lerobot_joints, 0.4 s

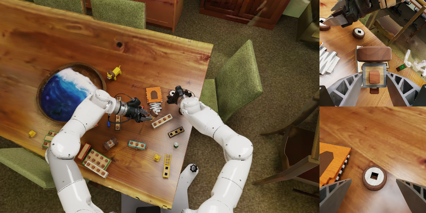R joints -13 -55 -14 -66 98 20 -14, 684 -145 58, 67 21 -71, 31 -95 1, 69. L joints -3 -63 39 -55 -95 14 -60, 511 11 131, -4 -80 -60, -85 -29 44, 31. Camera 55 -39 1285, 41 -1 -91, -4 -100 -1
{"right_j1.pos": -13.1, "right_j2.pos": -54.9, "right_j3.pos": -13.5, "right_j4.pos": -66.4, "right_j5.pos": 98.3, "right_j6.pos": 20.3, "right_j7.pos": -13.8, "right_grip.pos": 85, "left_j1.pos": -2.5, "left_j2.pos": -62.6, "left_j3.pos": 39.0, "left_j4.pos": -54.7, "left_j5.pos": -95.5, "left_j6.pos": 14.3, "left_j7.pos": -59.9, "left_grip.pos": 38}

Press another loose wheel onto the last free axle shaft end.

{"right_j1.pos": -15.0, "right_j2.pos": -57.3, "right_j3.pos": -13.6, "right_j4.pos": -62.4, "right_j5.pos": 97.7, "right_j6.pos": 18.3, "right_j7.pos": -12.6, "right_grip.pos": 85, "left_j1.pos": -2.5, "left_j2.pos": -62.6, "left_j3.pos": 39.0, "left_j4.pos": -54.7, "left_j5.pos": -95.5, "left_j6.pos": 14.3, "left_j7.pos": -59.9, "left_grip.pos": 23}
